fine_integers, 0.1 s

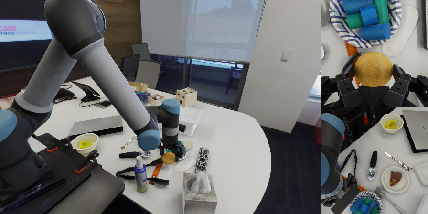R 444 -357 86, 0 1 -100, 0 -100 -1, 70. Camera -66 -618 658, 76 46 -46, 51 -86 -1
44403,-35717,8621,-31331,-22,74,6963

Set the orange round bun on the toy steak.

45536,-34426,8434,-31337,-21,62,2965
